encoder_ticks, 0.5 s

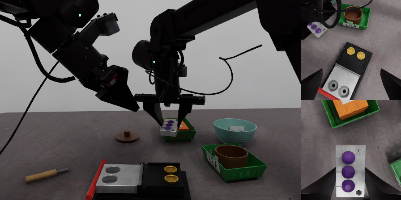R joints 34 120 104 -60 17 51, 407 -90 92, 32 -13 -94, -33 -94 1, 40. L joints -42 80 67 -38 18 22, 247 19 193, 24 -64 -73, -94 -35 1, 83. Camera -224 4 307, 97 -7 -23, -7 -100 0
2434,3418,3226,1361,2243,2633,40,1572,2953,2813,1620,2253,2295,83

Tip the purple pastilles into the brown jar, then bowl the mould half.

2389,3262,3047,1430,2311,2633,28,1572,2953,2813,1620,2253,2295,83
